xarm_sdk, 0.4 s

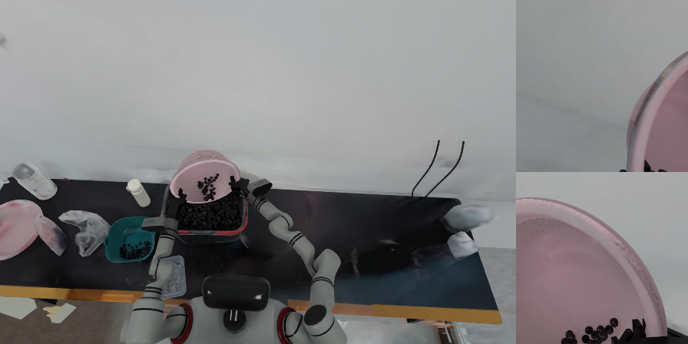R 597 68 289, 73 65 -23, 58 -76 -29, 5. L 520 291 288, 100 -4 -1, -3 -96 29, 6. Camera -106 -46 1434, 54 0 -84, 4 -100 2
right.set_servo_cartesian([596.7, 68.1, 288.9, -129.1, -68.3, -11.3])
right.set_gripper_position(73)
left.set_servo_cartesian([519.9, 291.2, 288.0, 91.2, -73.3, 86.8])
left.set_gripper_position(81)

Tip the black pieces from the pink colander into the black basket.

right.set_servo_cartesian([583.5, 66.0, 293.4, -105.2, -76.6, -34.0])
right.set_gripper_position(0)
left.set_servo_cartesian([508.0, 292.5, 292.7, 53.4, -73.1, 123.7])
left.set_gripper_position(0)
